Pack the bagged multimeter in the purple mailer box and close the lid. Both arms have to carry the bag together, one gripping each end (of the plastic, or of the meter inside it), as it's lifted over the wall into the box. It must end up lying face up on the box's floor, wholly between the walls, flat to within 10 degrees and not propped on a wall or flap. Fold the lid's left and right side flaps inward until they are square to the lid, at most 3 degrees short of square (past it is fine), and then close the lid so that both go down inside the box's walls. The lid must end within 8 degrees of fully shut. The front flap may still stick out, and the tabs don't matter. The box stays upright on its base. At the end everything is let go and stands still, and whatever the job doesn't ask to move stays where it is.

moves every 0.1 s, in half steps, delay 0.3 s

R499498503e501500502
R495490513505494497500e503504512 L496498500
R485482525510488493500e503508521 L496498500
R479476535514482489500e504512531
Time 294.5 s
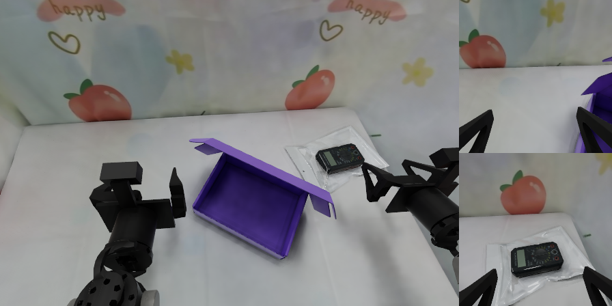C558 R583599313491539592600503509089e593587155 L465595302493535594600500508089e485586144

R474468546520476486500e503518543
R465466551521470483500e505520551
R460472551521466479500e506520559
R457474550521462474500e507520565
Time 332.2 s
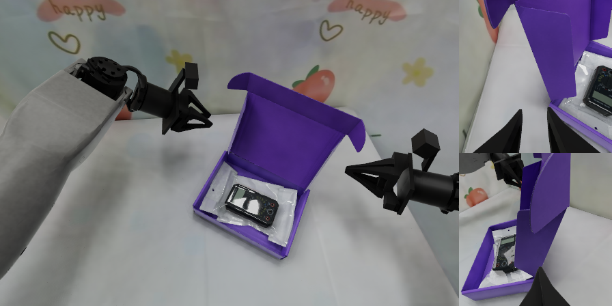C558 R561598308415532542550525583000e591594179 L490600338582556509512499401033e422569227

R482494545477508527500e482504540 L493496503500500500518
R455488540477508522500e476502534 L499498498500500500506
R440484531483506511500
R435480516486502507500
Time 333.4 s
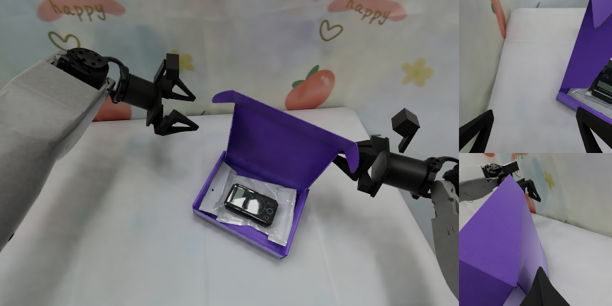C558 R547590313413520545549528582000e588594182 L482599342582556510513499401089e421567229

R470514439515494481500e535484443
R469526431497496479500
R468528429490500478500
R476516450494498487500
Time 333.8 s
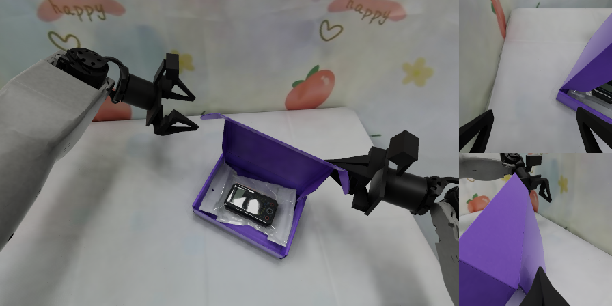C558 R542589304413522545547503588000e593593172 L482599342582556510513499401089e421567229

R478524455491498486500
R479542452489500481500
R473546444490500478500
R478532455491500486500
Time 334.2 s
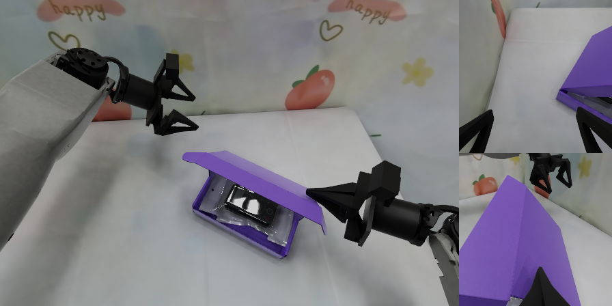C558 R536594292416534543545501589000e596590163 L482599342582556510513499401089e421567229

R485544465491500486500
R489554472491502482500
R488556470491502482500
R486548471491500486500
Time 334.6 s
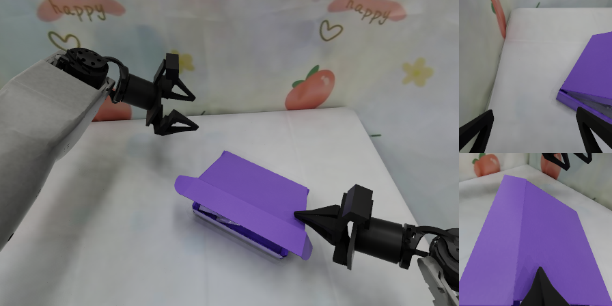C558 R532601284421546540545501589000e598587157 L482599342582556510513499401089e421567229

R493532481494500492500e492496488
R497528488495500494500e491498495
R496528491495500494500
R496530491494500492500
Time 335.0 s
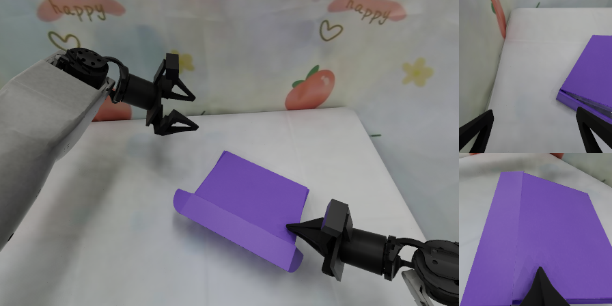C558 R530609280426555539546499589000e599587155 L482599342582556510513499401089e421567229

R494524492495500494500
R496518495497500495500
R497518495
R497520495496500495500
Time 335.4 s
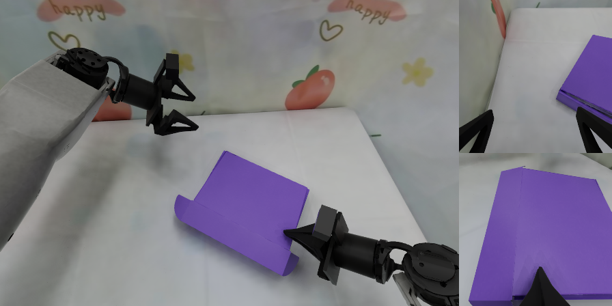C558 R530614279429560537546500589000e598586155 L482599342582556510513499401089e421567229

R498516496
R496514497498500496500
R497512499498500496500
R499508498
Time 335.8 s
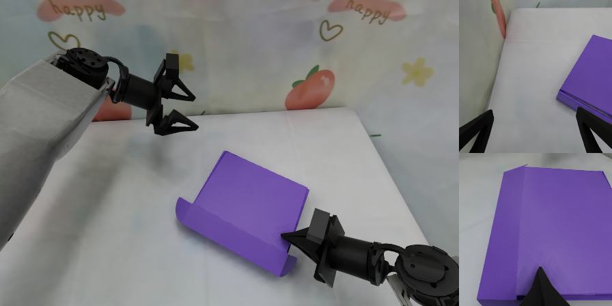C558 R529617278430562536546501589000e598586155 L482599342582556510513499401089e421567229

R499504498
hold
hold
hold
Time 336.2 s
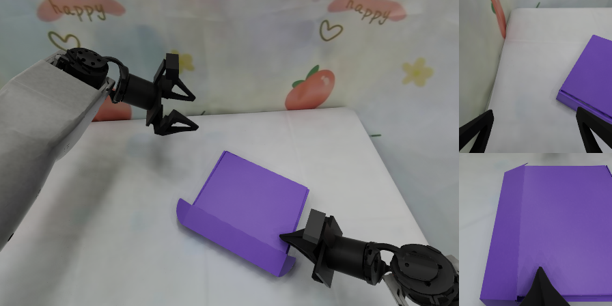C558 R529619278431563535546501589000e598587156 L482599342582556510513499401089e421567229

R499480498500500500510
R499458498500500500510
R496438497502500499540
R494430496502500499536
R493446490503500501540
R495462489503500501540e486496489
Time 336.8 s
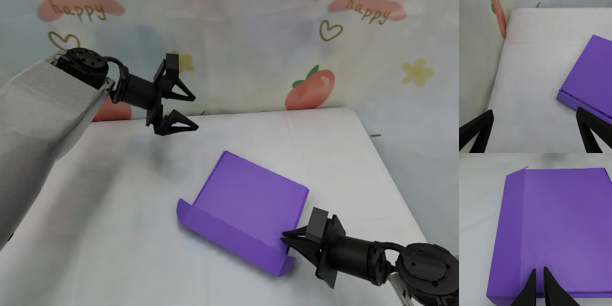C558 R529615277432564535546501589015e599587156 L482599342582556510513499401089e421567229

R496484491500500500538e484496490
R497496493498500501521
R499500498498500501507
hold
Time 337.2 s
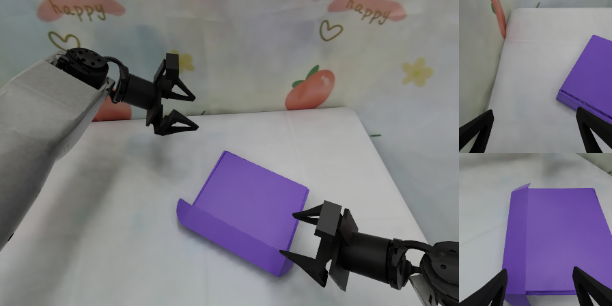C558 R528605277432564536546499589075e599587156 L482599342582556510513499401089e421567229

hold
hold
hold
hold
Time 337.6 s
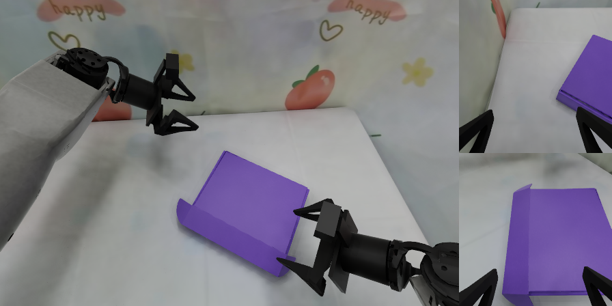C558 R528604276432564535546500589088e598587155 L482599342582556510513499401089e421567229

hold
hold
hold
hold
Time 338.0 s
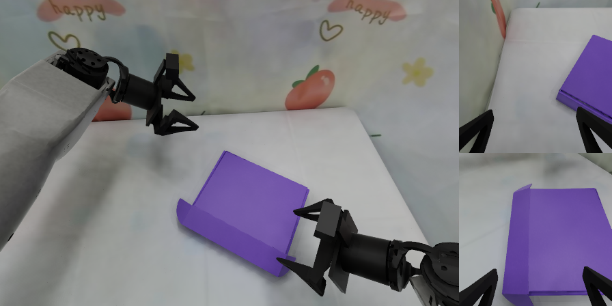C558 R528604276432564535546500589088e598587155 L482599342582556510513499401089e421567229

hold
hold
hold
hold
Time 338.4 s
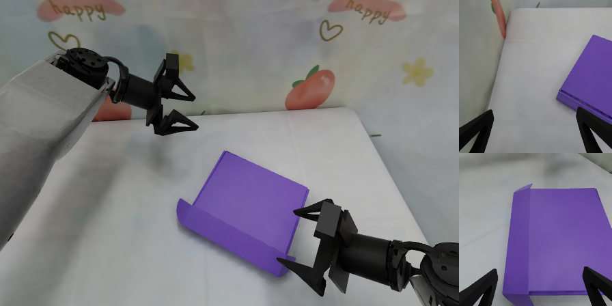C558 R528604276432564535546500589088e598587155 L482599342582556510513499401089e421567229

hold
hold
hold
hold
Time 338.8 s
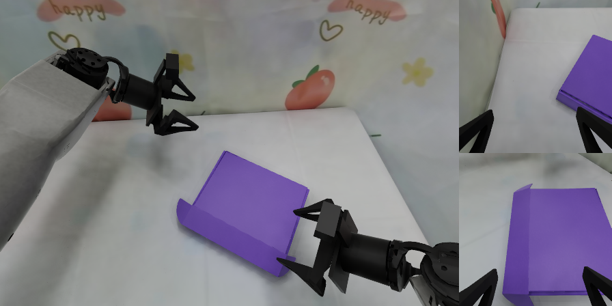C558 R528604276432564535546500589088e598587155 L482599342582556510513499401089e421567229

done
